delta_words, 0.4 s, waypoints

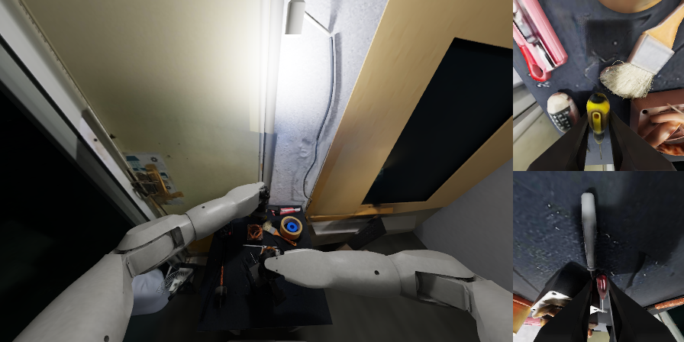R 28 726 202, -8 99 15, -88 1 -48, 24. L 18 725 464, 0 100 1, -19 1 -98, 27. Base. Camera 751, 0 65 76, 100 0 0

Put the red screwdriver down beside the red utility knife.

R left 2 down 12 near 4 close 2 L down 10 away 2 tipaway 0 close 27 B500500500
